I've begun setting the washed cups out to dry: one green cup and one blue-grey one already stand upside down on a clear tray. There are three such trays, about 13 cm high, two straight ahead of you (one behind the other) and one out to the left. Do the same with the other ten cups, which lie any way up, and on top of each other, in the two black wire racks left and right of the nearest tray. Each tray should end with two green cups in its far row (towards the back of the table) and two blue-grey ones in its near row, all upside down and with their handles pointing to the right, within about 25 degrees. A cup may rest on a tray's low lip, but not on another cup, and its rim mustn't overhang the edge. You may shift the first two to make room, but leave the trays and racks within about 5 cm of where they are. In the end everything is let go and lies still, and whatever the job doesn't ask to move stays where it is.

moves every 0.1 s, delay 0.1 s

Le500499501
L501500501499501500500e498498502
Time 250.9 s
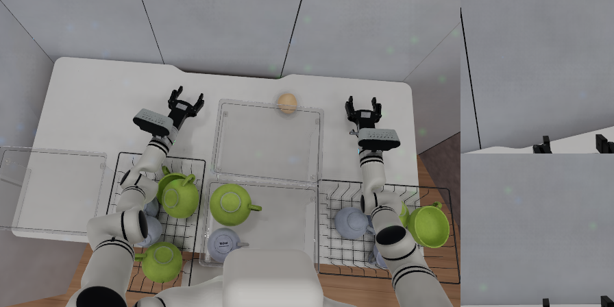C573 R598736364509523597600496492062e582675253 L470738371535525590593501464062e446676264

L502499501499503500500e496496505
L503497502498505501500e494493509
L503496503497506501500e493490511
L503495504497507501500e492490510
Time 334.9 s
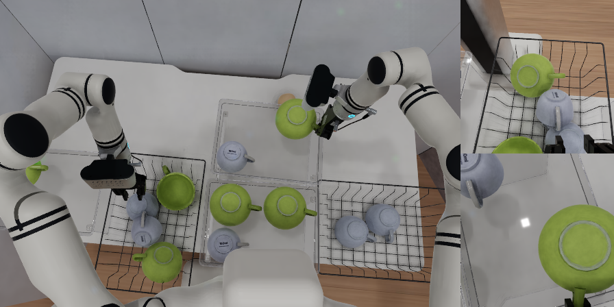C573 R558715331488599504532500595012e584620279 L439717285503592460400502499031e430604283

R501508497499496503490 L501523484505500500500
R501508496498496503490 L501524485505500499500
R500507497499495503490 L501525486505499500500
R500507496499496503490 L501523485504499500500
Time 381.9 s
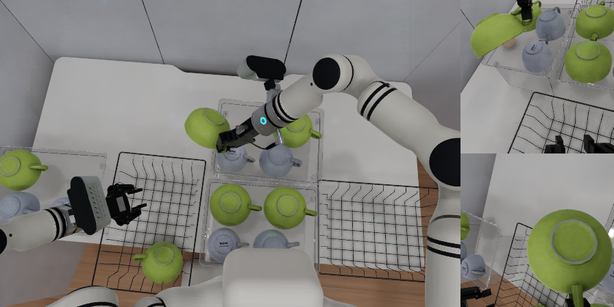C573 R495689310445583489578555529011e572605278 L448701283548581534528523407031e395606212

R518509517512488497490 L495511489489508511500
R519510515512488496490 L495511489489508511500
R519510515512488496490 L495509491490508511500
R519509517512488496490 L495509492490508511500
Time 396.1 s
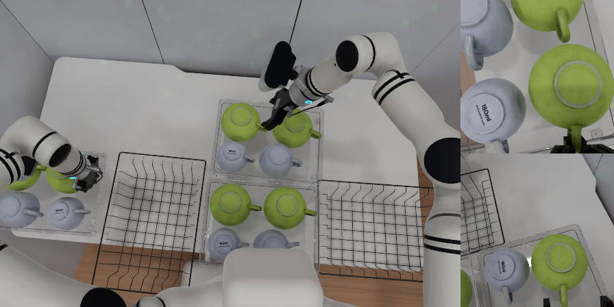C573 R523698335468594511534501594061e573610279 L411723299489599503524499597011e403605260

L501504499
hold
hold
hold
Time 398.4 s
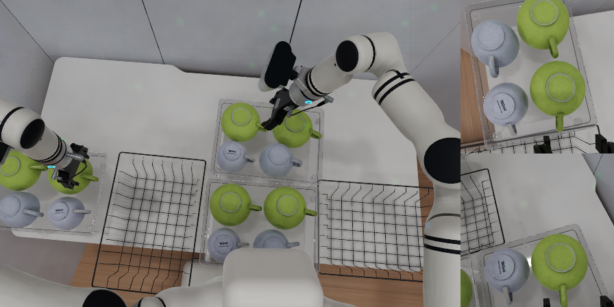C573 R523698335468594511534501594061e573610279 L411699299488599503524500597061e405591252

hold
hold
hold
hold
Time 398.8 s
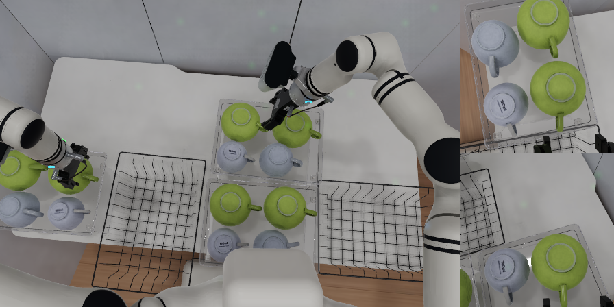C573 R523698335468594511534501594061e573610279 L411699299488599503524500597061e405591252

hold
hold
hold
hold
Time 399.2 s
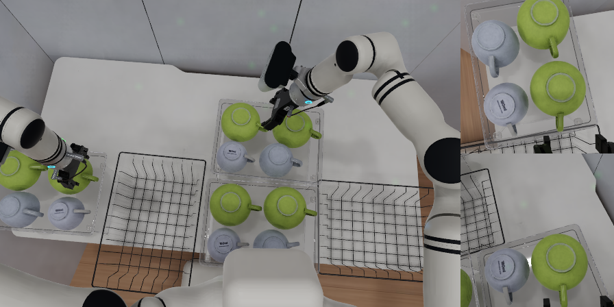C573 R523698335468594511534501594061e573610279 L411699299488599503524500597061e405591252

hold
hold
hold
hold
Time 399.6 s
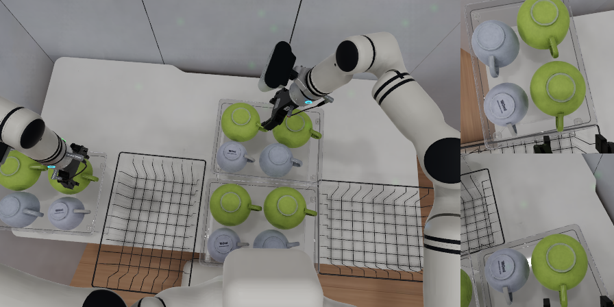C573 R523698335468594511534501594061e573610279 L411699299488599503524500597061e405591252

done
